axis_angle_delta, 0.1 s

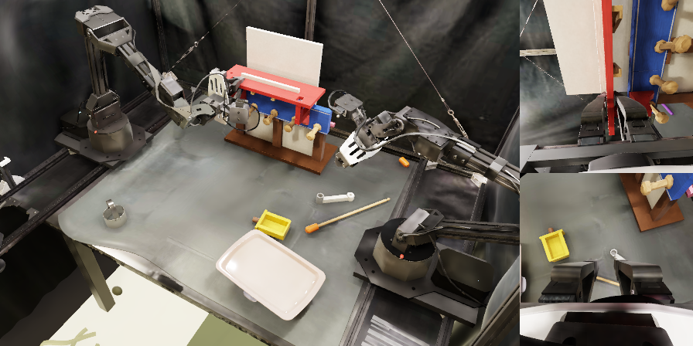R 65 -266 214, 18 55 -82, 96 -29 2, 18. L 177 82 268, 99 -14 -2, -2 -2 -100, 10. Camera -682 -461 855, 64 36 -68, 49 -87 0

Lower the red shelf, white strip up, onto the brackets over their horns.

right position: 0.0 0.0 0.0; rotation: 0.12 -0.86 0.50 0.1; gripper: 2.0
left position: -0.1 0.0 -0.3; rotation: 0.97 0.24 -0.02 0.3; gripper: 0.0
